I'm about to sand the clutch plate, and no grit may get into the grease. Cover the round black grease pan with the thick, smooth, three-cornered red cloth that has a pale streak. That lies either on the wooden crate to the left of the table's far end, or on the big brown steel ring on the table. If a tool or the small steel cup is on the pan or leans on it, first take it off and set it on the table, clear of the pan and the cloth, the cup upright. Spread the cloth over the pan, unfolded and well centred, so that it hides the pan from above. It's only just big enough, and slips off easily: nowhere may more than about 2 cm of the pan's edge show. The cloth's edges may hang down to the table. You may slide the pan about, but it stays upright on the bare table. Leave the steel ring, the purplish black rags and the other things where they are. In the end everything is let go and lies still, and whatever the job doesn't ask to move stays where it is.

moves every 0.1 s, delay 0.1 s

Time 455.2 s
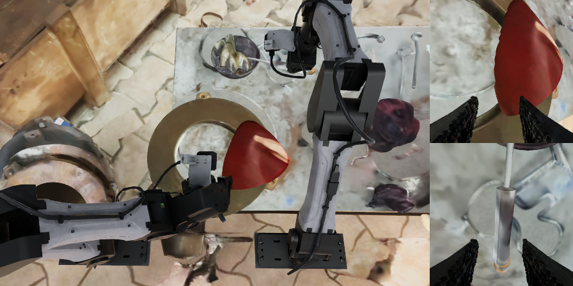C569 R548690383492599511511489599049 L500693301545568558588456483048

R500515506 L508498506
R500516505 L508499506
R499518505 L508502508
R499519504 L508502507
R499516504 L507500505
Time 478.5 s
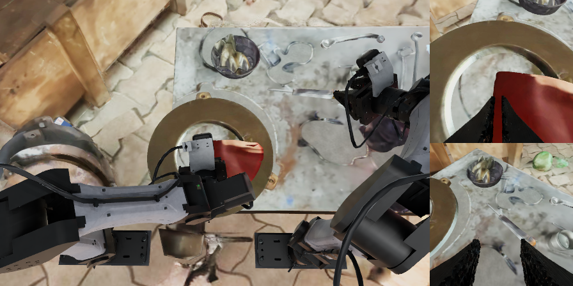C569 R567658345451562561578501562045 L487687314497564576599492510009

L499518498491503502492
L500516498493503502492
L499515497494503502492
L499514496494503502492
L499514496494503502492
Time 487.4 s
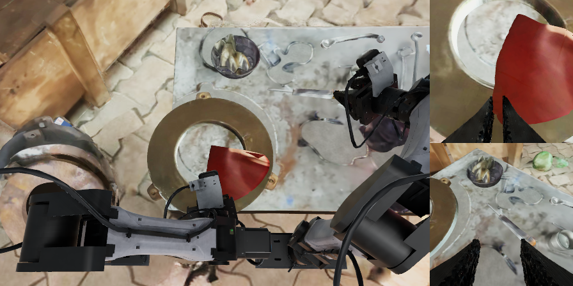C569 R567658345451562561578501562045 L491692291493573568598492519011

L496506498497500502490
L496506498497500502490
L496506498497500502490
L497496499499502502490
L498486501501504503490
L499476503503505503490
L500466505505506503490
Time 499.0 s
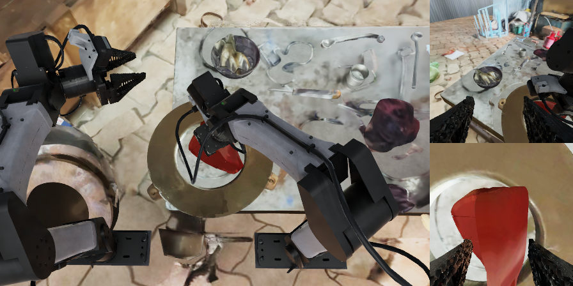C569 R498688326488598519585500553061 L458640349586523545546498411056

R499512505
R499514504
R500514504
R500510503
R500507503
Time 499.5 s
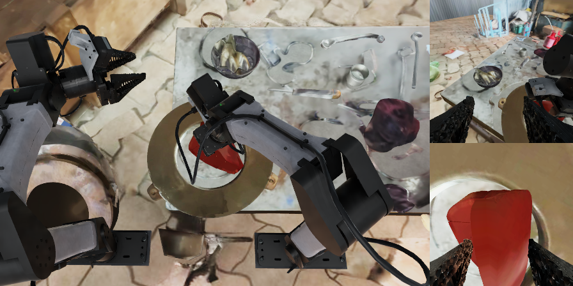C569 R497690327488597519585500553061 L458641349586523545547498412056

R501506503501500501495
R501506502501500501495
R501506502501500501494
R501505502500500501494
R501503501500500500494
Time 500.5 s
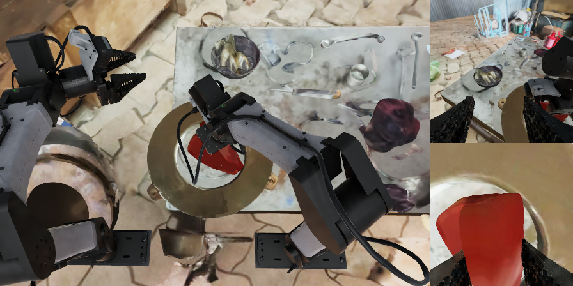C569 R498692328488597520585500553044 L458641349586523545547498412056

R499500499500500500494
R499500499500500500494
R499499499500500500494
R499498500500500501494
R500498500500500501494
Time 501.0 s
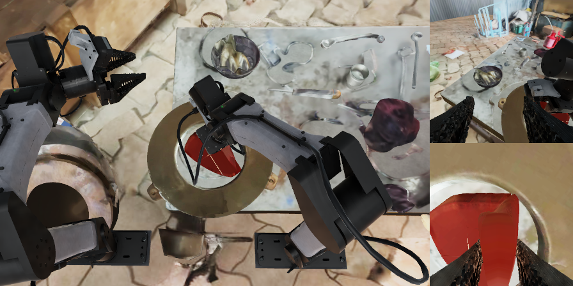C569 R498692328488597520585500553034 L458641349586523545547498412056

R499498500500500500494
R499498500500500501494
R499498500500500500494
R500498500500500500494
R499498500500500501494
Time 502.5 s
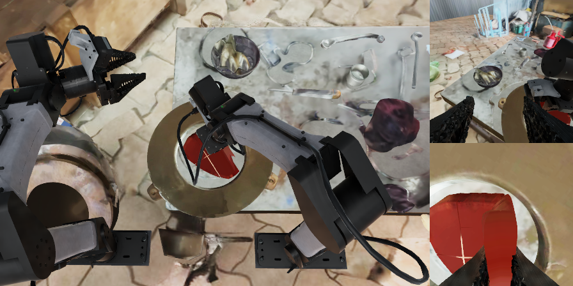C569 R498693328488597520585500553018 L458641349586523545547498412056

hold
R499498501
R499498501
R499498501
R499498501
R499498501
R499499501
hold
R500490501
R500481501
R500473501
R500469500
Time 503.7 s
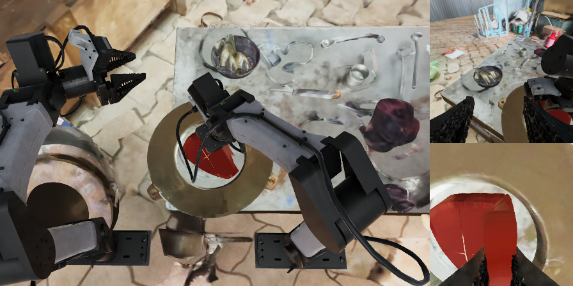C569 R497689328488598519585500553018 L458641349586523545547498412056

R501464499
R502461499502499501500
R502458499
R502456498502498500500
R501454500502498500500
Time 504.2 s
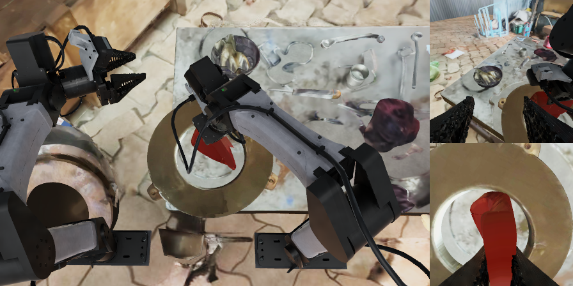C569 R496675329486597519585501553018 L458641349586523545547498412056

R502453500503497500500
R502454499503497500500
R503456498502497500500
R505469496
R505483496
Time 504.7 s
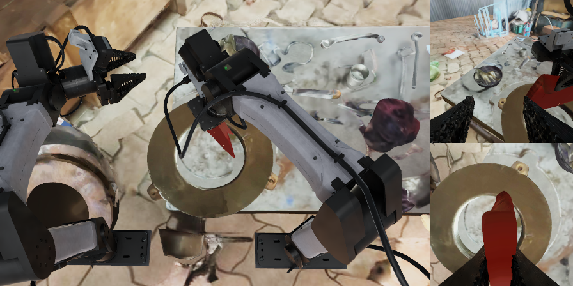C569 R495659330484596522583501555018 L458641349586523545547498412056

R506494496
R504496497
R502495500
R501495502503500501500
R501495502503500501500
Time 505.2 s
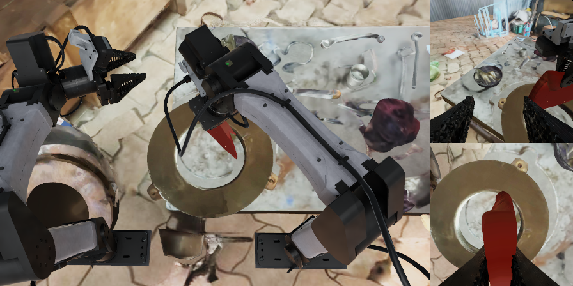C569 R496659329486597520583501556018 L458641349586523545547498412056

R501495502503500501500
R501497502
R501499503
R500501503
R500502503
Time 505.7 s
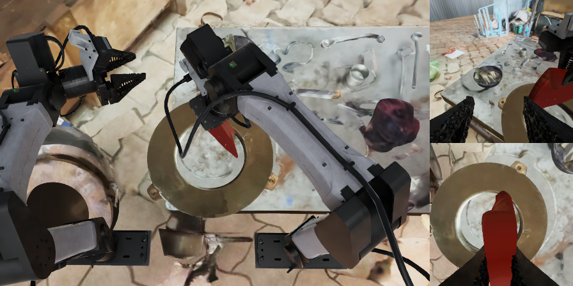C569 R496657328485596521583501556018 L458641349586523545547498412056

R499502502
R499502502
R499502502
R499502502
R499502501
R500502500
R501502500
hold
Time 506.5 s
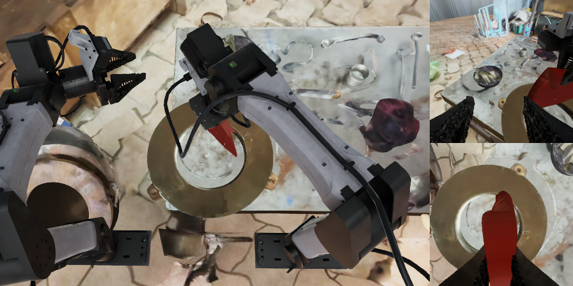C569 R496657329484596522583501556018 L458641349586523545547498412056

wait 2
R501498502502497499500
R501496505504493499500
R501491509507488498500
R502487512510484497500
R501483514512481497500
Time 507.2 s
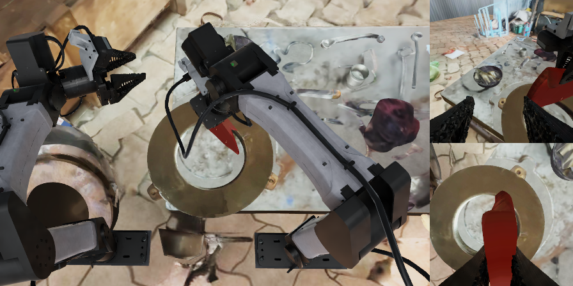C569 R496657330484596523579498561018 L458641349586523545547498412056

R501479516514479497500
R500476517516479498500
R499474518517478498500
R499473519517478499500
R498474519517478498500
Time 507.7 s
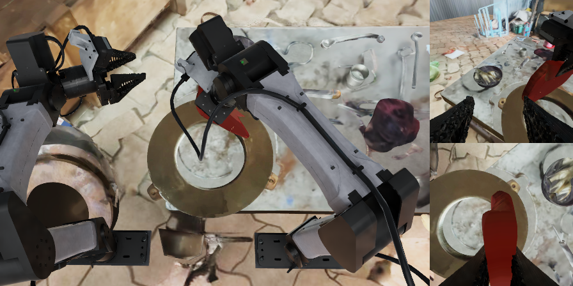C569 R497653335481593531562487577018 L458641349586523545547498412056

R497473519517477499500
R495472519517477499500
R494470519517476500500
R492469519517476501500
R491466519518475502500
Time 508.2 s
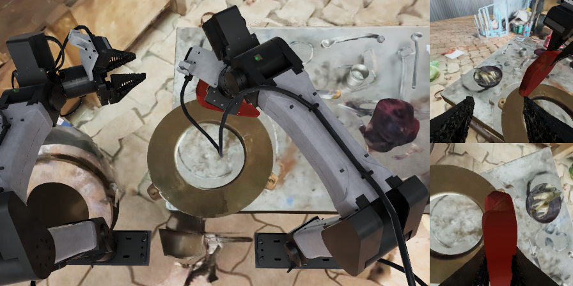C569 R499649341478590538538472588018 L458641349586523545547498412056

R489463519519475503500
R489461520520475503500 L505503500501501498500
R488459520520475503500 L510505500503501496500
R487459520520474504500 L513507501504502494500
R487458520520474504500 L517502502507502493500
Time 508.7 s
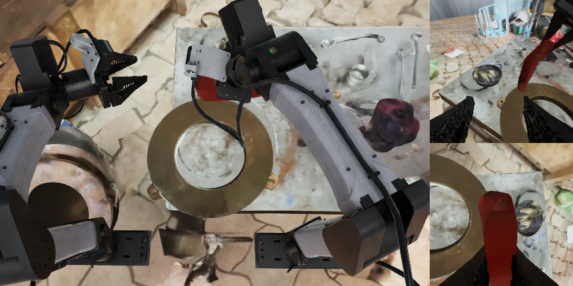C569 R500645345471586542516461591018 L459644349587522545547495412056

R487460520520474504500 L517496504509503492500
R486461519520474503500 L517495505510503491500
R486463520520474503500 L517494505510503491500
R485464520519474503500 L517493504511503491500
R485470517515479503500 L513488503511502494500
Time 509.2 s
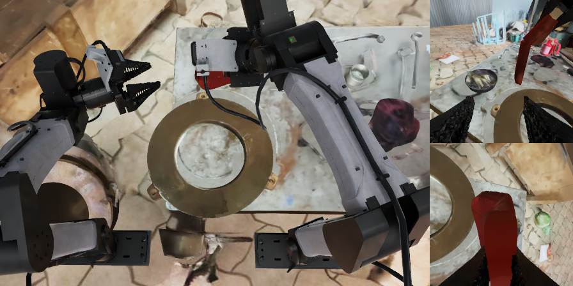C569 R500636350459578547490445583018 L466650349589512544545493411056

R484474517514480503500 L511487503511502494500
R484479515512481503500 L510488502510502495500
R486480515511482504500 L511493501509502495500
R486481513510486504500 L509493501507501496500
R486481511509487504500 L508492501507501496500
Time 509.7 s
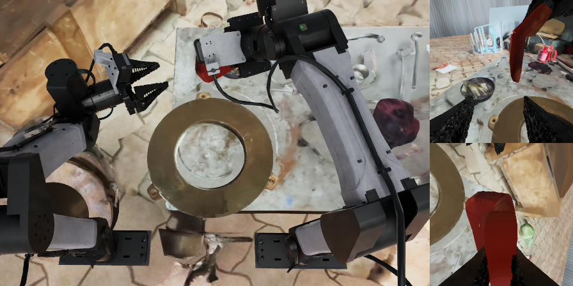C569 R500632353453575547476438575018 L469650349591503542542495409056

R485481510508488505500 L508492502508500496500
R486480512508488505500 L509495502507500496500
R488482511507489505500 L509496502506500496500
R488484509506491505500 L505493503506499497500
R488487506504493505500 L503492503506498498500
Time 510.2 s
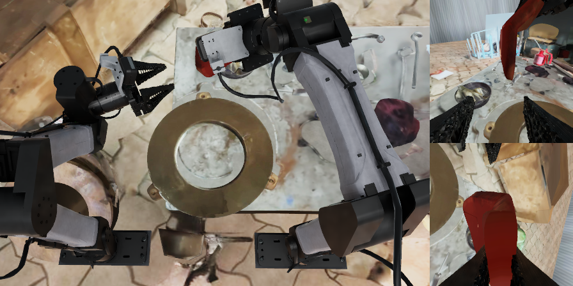C569 R499629355449573547470434569018 L472650349592498539539496408056

R488488505504494505500 L501492502505498499500
R488488505503495505500 L501494502504498499500
R488488505503495505500 L501496503503498499500
R489489505503496505500 L501496503503498499500
R492492503502497504500 L501498503
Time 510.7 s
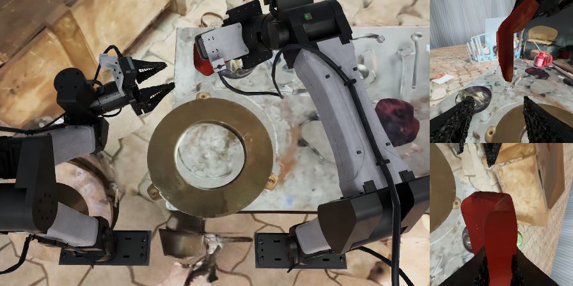C569 R498628356447571546469433568018 L473649349592496539539499408056

R495495503502498502500 L500498502
R497496503
R498497503
R499499501
hold
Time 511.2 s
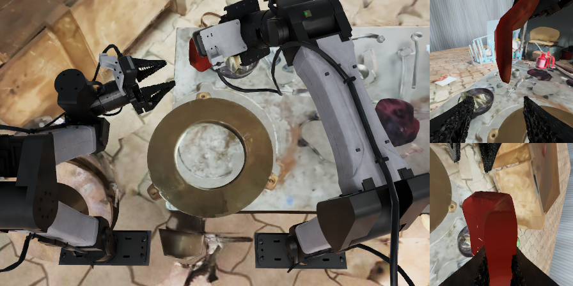C569 R496626356444569546469431566018 L473648350591495541541500409056

hold
hold
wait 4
L513500504
L526500508
L534498512500500501494
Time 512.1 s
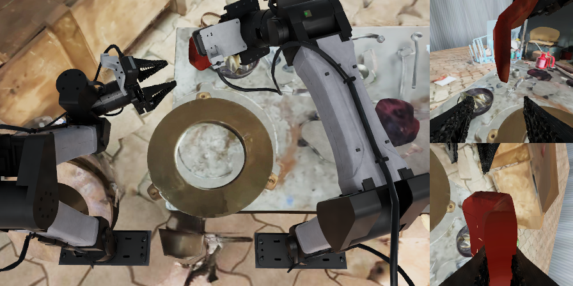C569 R496626356444569546470431565018 L476649349592495539539499408056

L530495517501498501494
L522490521502496501500
L516492520503496501500
L514494518502497501500
L512494516502497501500
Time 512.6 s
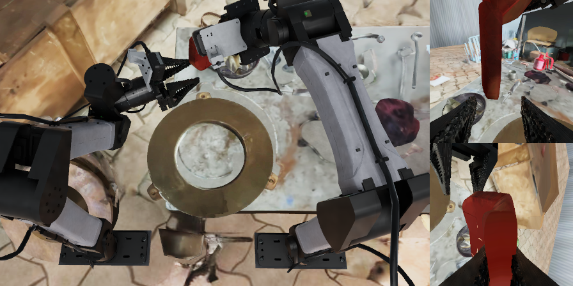C569 R496626356444569546470431565018 L487650352592496539539497408051

L508493513503498501500
L507492512503498501494
L507492512504498501494
L508492512504499501500
L509492511504499501500
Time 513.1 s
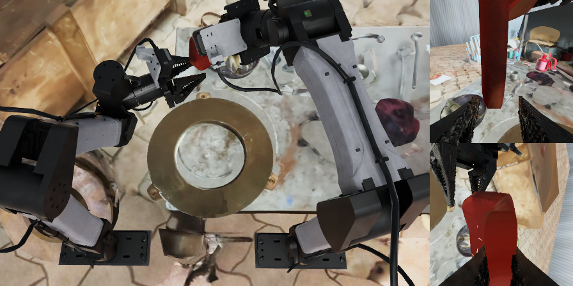C569 R496626357444569547469431565018 L490650354591496540540496408045

L509492512504499501500
L507491510504499501500
L504492509504499501500
L501492508504499501500
L501492508504499501460
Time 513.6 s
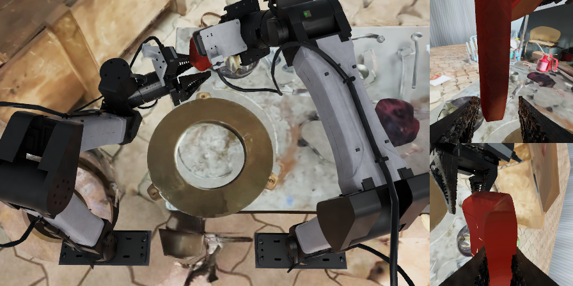C569 R496627356444569546469431566018 L492650356591496541540496409045

L501492507504500501460
L501492507504500501478
L501492506503500501489
R500500498 L501493504503500500489
R499501496 L500494502502500500489
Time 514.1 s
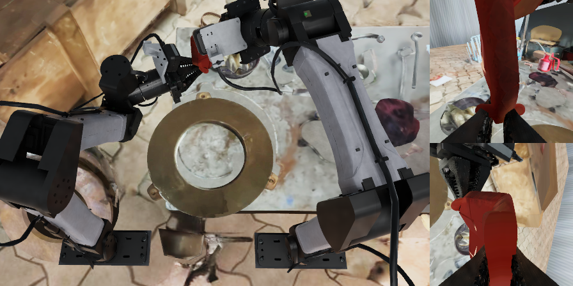C569 R497626358445568548470430564018 L492649357591497541541498409012

R499502495 L500495501
R499502495 L500495500
R499502495 L500495500
R499501495 L500495500
R499502495 L500495500
R499501495 L500495500
R499501495 L500496500
R499502496 L500496500
R499502496 L500496500
R498501496 L500496500
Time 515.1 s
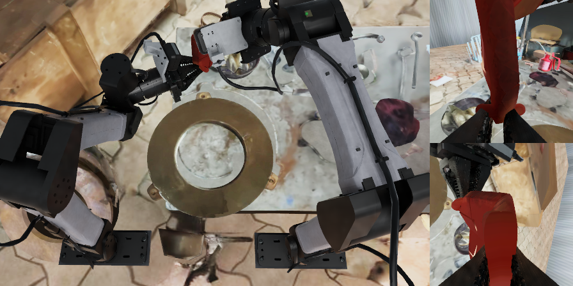C569 R497626358445568549470430565018 L493649357591497541541498409012

R498502496 L500496500
R499502496 L500496500
R499502496 L500496500
R498501496 L500496500
R498501497 L500496500
R498501497 L500496500
R499501498 L500496500
R498501498 L500497500
R498501498 L500497500
R498501498 L500497500
R498501498 L500497500
R499501498 L500497500
R499501499 L500497500
R499501499 L500497500
R499501499 L500497500
R499501499 L500497500
L500497500
L500497500
L500498500
L500498500
L500498500
L500498500
L500498500
L500498500
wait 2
R499501499501500501500 L498498503504500502490
R500502499502500501500 L497498505508501503490
R500502499504501502500 L496498508512501505490
R499505500505501503500 L496500509514502506490
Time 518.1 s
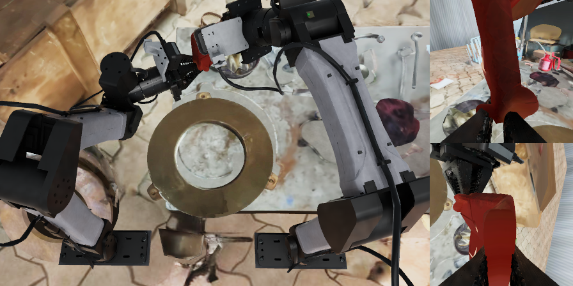C569 R497624357444566550470428562018 L493647358592496539540505408012

R499508501505501503500 L495503511516502508490
R500511503504502503500 L495506513516503509490
R500514505503503502500 L496508514517504510490
R501515506503503503500 L497509513518504511490
R500515507504504503500 L499508511519505511490
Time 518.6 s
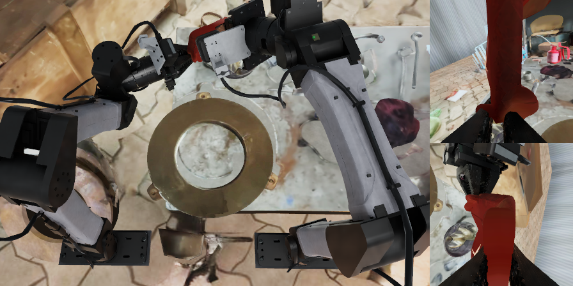C569 R497622355440558555473421554018 L489644363592495539538530412012

R500514507505504504500 L500508510519506512490
R500513508506504504500 L501507509520507512490
R499512510507504504500 L503507508520508513490
R499509512509504505500 L505509505519509514490
R498498516513504506500 L508517502517510515490
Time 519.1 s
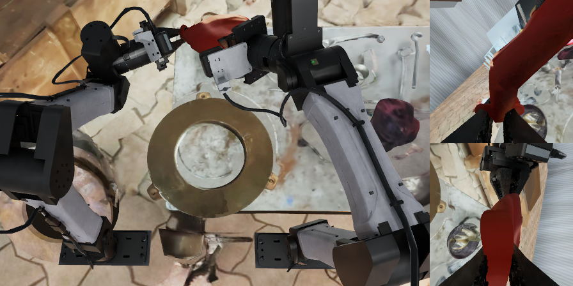C569 R498630352440557556475420555018 L486636369593494536532560426012

R497481518519505508500 L504528506512506515490
R499472517522506509500 L499531511510503515490
R501469517524506509500 L497530513509502515490
R501470517523506509500 L497531514509502515490
R501471517523506508500 L496531514508501514490
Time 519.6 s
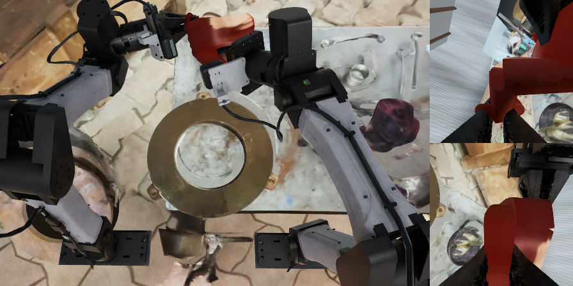C569 R497634352437549561480415548018 L489628368597498524513588454012

R501472516522506508500 L495532514507500514490
R501474514521506508500 L495532513506500513490
R501474514520506507500 L495531513506500513490
R501475513520506507500 L495530512505500513490
R501475512519506507500 L495530511504500512490
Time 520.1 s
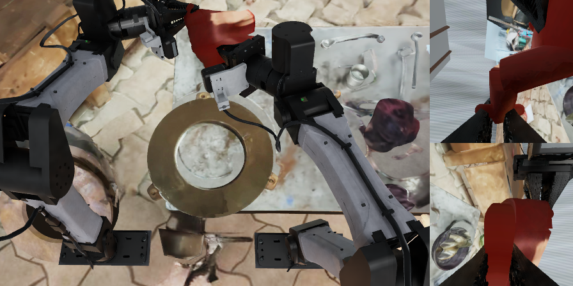C569 R497633353436539566485409539018 L490624370597503523502597478012

R502476511516506506500 L495533510499499509490
R502477510515506506500 L495533509497499508490
R502477510515506505500 L495531509498499508490
R503476509515506505500 L496530509496499507490
R503476509515506505500 L496529508497499507490
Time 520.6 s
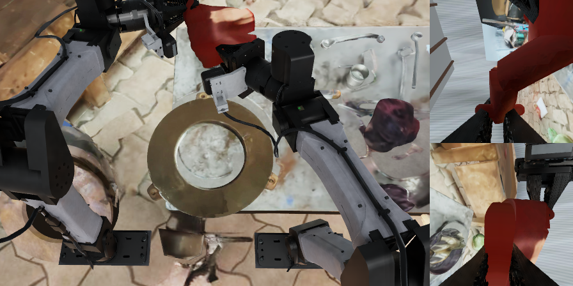C569 R496633353435532569488406532018 L490623371597508522493600494012

R503477509515506506500 L496529508497499508490
R503478509514506505500 L496530508494499507490
R504477509513506505500 L496531508492498505490
R504478509511506504500 L497533508489498504490
R505479508510506504500 L497534507488498503490
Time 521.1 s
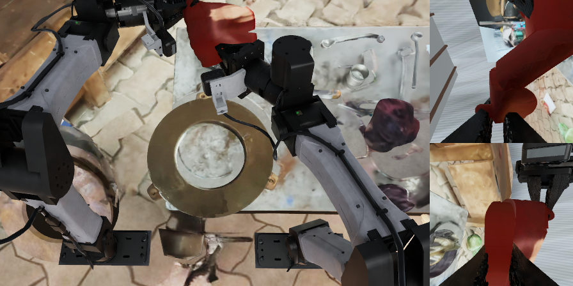C569 R496633353435527571490404528018 L490621371597510522488599504012

R505479508510506504500 L497534507487498503490
R505478508510506503500 L497534507487498503490
R504478508510505503500 L497532506488498502490
R504476508511504503500 L497527504489499502490
R503474508511503503500 L499520500491500501490
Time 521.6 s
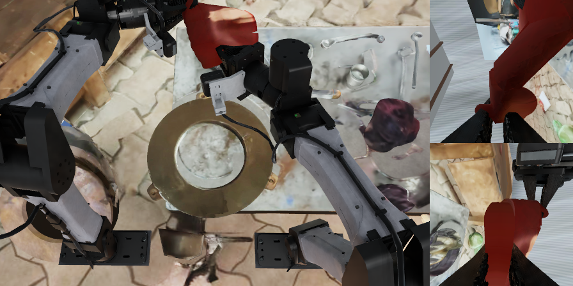C569 R496634353437528572491405529018 L489625373596513524487599500012

R503473507511502503500 L501514497493501501490
R502473507511502503500 L501509497495501500490
R502474507511502503500 L501508496496501500490
R502475507510502503500 L502507496497502500490
R502477506510502502500 L503506495497503500490
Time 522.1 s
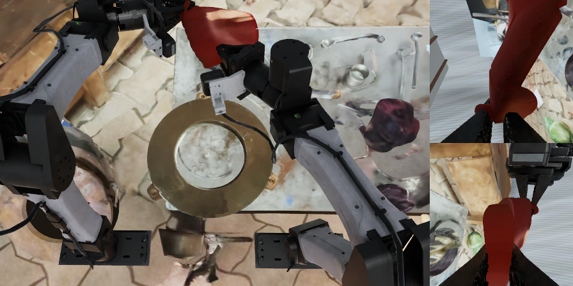C569 R497633354437525574492404527018 L487628375595515527485599496012

R502480505508502502500 L505506493497503499490
R501483504507501502500 L506504492497504499490
R501489503504501501500 L507502491499505499490
R500501502 L507499492500504499490
R500506501 L506498493500504499490
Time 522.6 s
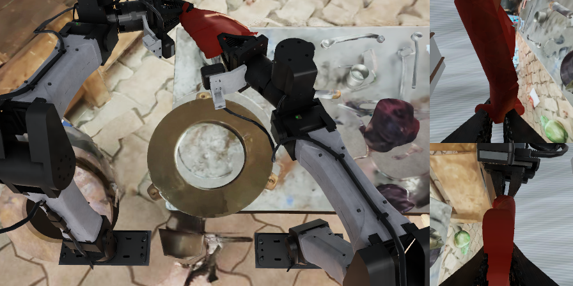C569 R497626355438516577496402517018 L486630375595516527485599493012

R499506501497499499500 L505498493500504499490
R499506501497499499500 L505497494501503499490
R499508500497499499500 L504498494501503499490
R499510500496499499500 L503497496
R499511500496499498500 L502495497
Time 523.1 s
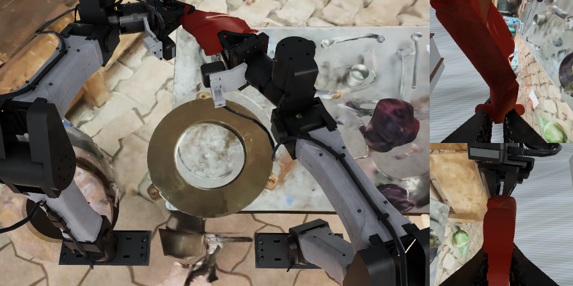C569 R497625355438515577496401516018 L487631374595517526485599492012

R499511500496499499500 L502494498
R499512499496499498500 L501494498
R499518499495499498506 L499495501
R499521498493499498500 L496495503
R499521498493499498500 L496495504
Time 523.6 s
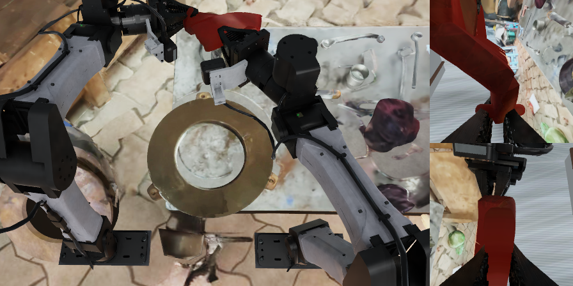C569 R497622355438513578497401514017 L489631373596516522486599492012

R499520498494499498500 L496496504
R499520498494499498500 L497496504
R501520496494499498523 L497496503
R503519493494499498523 L497496503
R506521494495500498523 L497496503
R509510496501503500510 L497496503
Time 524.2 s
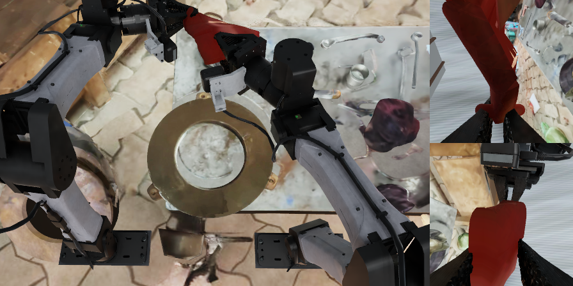C569 R496630354436521574494403522042 L489631373596516523486599492012

R511502497506503501515 L498497502
R513495498509504501511 L497498503
R519486493512505502506 L496498504
R525479488514505503500 L496498504
R529475484515505503500 L496498504
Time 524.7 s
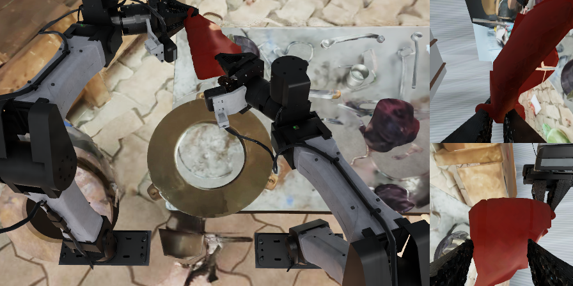C569 R499644348435529570491405531059 L489630372596515522486599493012

R527474485514505502500 L497498504
R523476488513505502500 L498498503
R517479492511504501500 L499498502
R516482494509504501500 L499498502
R516483496509505500500 L499498501
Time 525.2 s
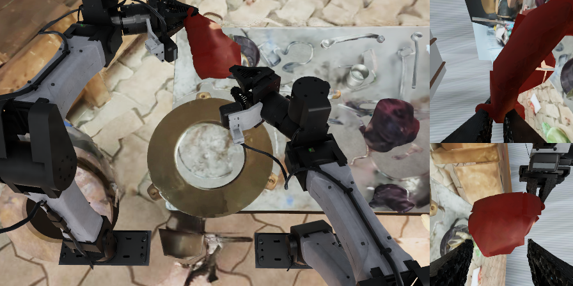C569 R504642342434524571494404526059 L489631373596516523486599493012

R516485496508505500500 L499498501
R516486496507505500500 L499498500
R516487496507505500500 L499498500
R516489495506505500500 L499497500
R514491495505505499500 L499498500
